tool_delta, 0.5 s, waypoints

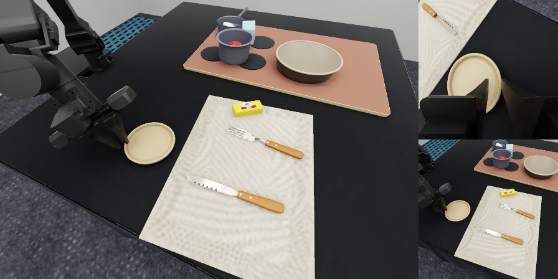R -211 330 234, 47 83 -31, -86 35 -36, 19. Camera 374, -2 81 58, 100 2 0

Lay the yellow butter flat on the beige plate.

R502398488510486453501
